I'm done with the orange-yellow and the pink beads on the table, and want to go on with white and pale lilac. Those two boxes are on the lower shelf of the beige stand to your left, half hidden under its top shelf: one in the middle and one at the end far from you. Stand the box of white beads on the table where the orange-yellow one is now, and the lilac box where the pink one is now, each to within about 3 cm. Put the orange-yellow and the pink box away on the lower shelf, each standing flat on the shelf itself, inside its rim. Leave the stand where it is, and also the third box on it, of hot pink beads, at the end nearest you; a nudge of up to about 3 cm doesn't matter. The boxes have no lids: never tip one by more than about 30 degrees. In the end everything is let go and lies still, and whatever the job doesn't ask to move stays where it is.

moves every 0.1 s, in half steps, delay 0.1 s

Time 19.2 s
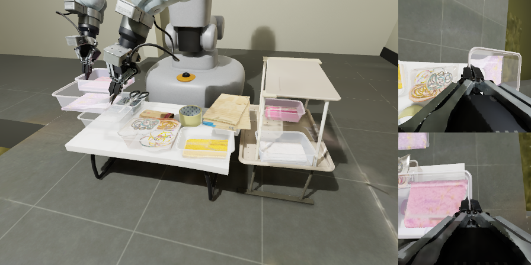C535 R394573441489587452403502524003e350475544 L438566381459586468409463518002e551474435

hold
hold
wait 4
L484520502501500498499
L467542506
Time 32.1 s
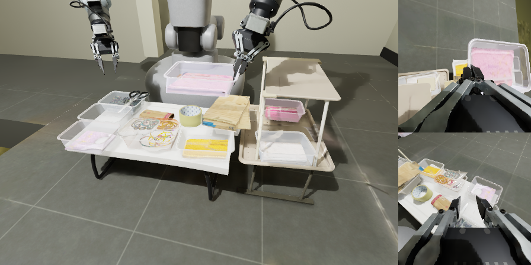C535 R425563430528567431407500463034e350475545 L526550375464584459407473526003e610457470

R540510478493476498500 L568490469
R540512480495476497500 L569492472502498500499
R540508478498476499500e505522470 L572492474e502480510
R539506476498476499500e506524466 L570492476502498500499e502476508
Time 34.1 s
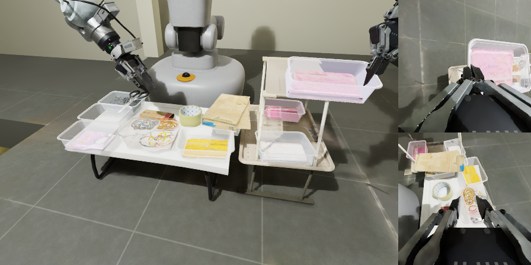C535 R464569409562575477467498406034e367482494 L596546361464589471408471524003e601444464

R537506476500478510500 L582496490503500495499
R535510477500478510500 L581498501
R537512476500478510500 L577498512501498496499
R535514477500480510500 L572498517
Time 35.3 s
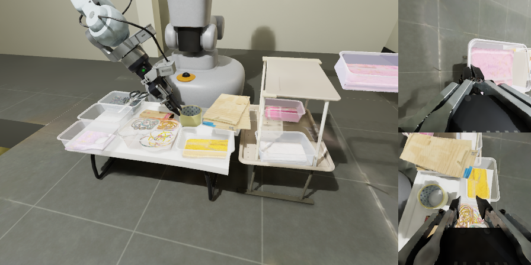C535 R487586399557582493493497400034e395488471 L634547378467590473406472521003e604451465

R539564501e546552493 L534508529
R523540502e527538500 L535522533496500499499
R511512503 L534536539493500498499
L523556544495498497499e519498526
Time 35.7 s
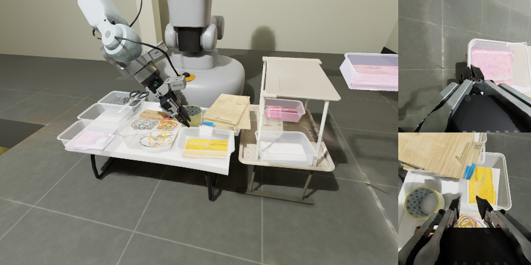C535 R491594399556582494493497400034e401494470 L642551384468590470406474522003e608452469

L507564537494500500499e515502521
L500566533494502500499
L507568535494500500499
L504566532494500500499
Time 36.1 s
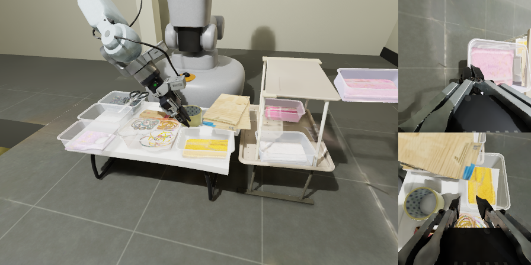C535 R491594399556582494493497400034e401494470 L645564391470589466406477524003e611454474

L501566531494500500499
L501566531491502498499
L501566531491502498499
L502566533494500500499
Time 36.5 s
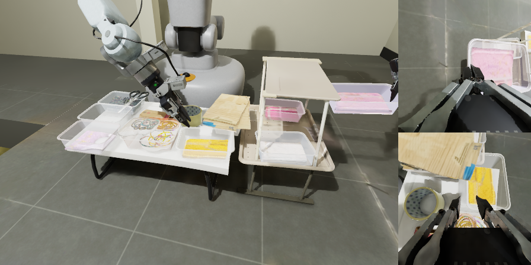C535 R492594399556582494493497400034e401495470 L646577397471587461406480526003e614458477

L497566528494500500499
L493568522
Re499512504 L491564521498500499499
Re499512504 L495542512e502522501
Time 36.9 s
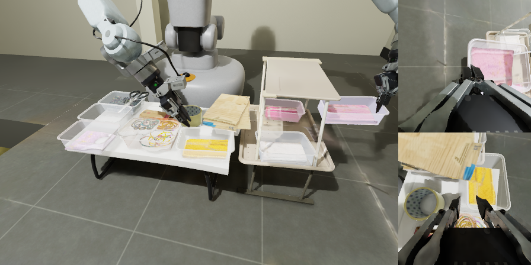C535 R492594399556582494494497400034e401495470 L646588402471586458406481527003e615464478

L488532503
R496500499 L487530499
R495500497 L488532503
L489524499
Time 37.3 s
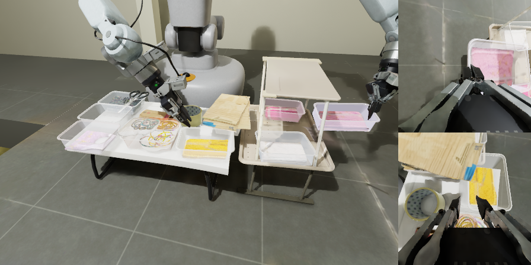C535 R492594400557582494493497400034e401496471 L643596404471586458405482527003e615468477

L491520498
L493516498
L493514498
L495514495
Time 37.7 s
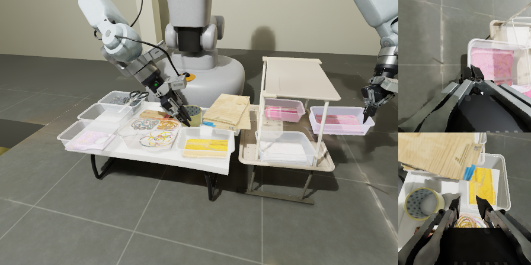C535 R492594399557582494494497400034e401496471 L642599404471586458405482527003e614470476

L493516496498500499499
L493512498
L494508500
L496504499
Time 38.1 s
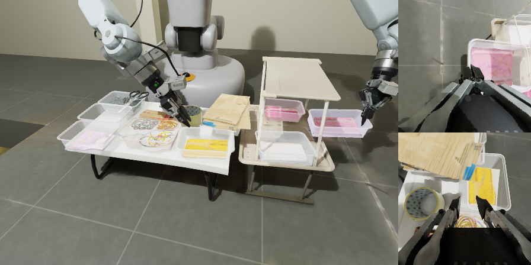C535 R492594399556582494494497400034e401496471 L642601404472586457405483527003e614471475

L497502497
L497500495
L497500495
L497500495
L499500496
hold
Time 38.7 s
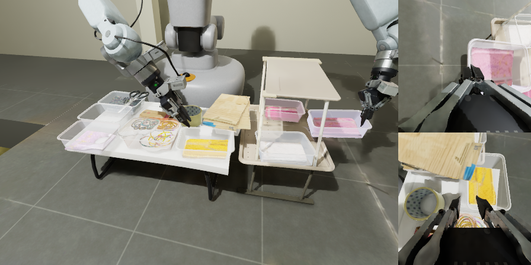C535 R492594399556582494494497400034e401496471 L641602404472586457405482527003e613471475

hold
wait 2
L475506508
L450512514500500502499
L427516522502500508499
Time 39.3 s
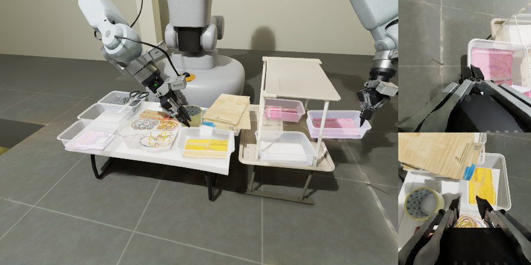C535 R492594399556582494494497400034e401496471 L637602404472586456405483527003e614469476

L426516525502500508499
L428514524501500506499
L424512525502500508499
L421512524502500508499
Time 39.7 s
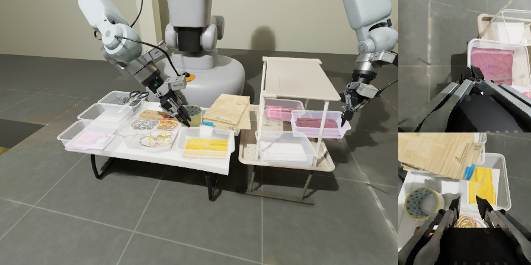C535 R492594399556582494494497400034e401496471 L623605408469585457406479527003e615465478

L425514523504500507499
L430512524504500507499
L434512525502500508499e508498515
L446518522501500506499e504506507
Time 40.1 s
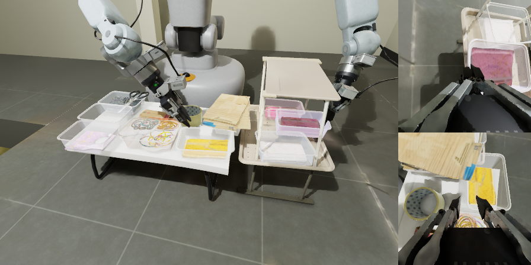C535 R492594399556582494494497400034e401496471 L611607411466584458407475527003e616464478

L459524518
L474528511
L483528506
L495518503500500502529
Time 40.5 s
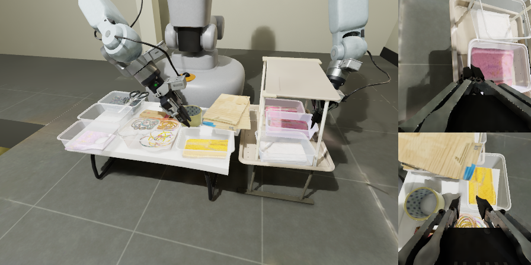C535 R492594399556582494494497400034e401496471 L604612413464584458407473527003e615466477

L500506502500500502529
L500500502500500500523
L500500502502500500508
L499502504
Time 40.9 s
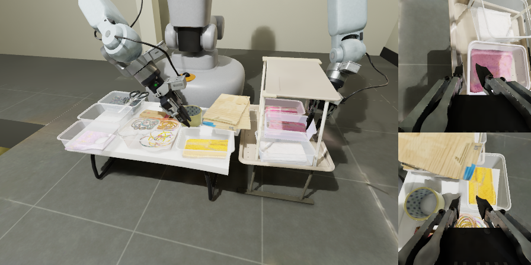C535 R492594399556582494494497400034e401496471 L604612413464583458407473526029e614467476

L501504506
L501502504
hold
L521456511500496502500
